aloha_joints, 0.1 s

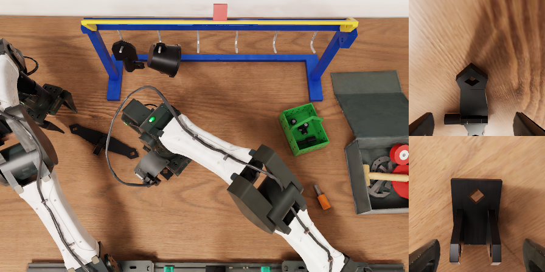R joints 53 136 113 -64 0 -89, 287 117 42, 1 2 -100, 63 78 2, 67. L joints 25 142 124 -87 14 -38, 390 399 57, -14 -32 -93, 91 -41 0, 61. Camera 42 35 898, 34 -1 -94, 0 -100 0
[0.436, 2.477, 2.159, -1.524, 0.237, -0.657, 0.64, 0.932, 2.376, 1.965, -1.120, -0.006, -1.553, 0.69]

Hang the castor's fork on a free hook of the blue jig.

[0.436, 2.477, 2.159, -1.524, 0.237, -0.657, 0.65, 0.936, 2.388, 1.917, -1.074, -0.009, -1.521, 0.69]
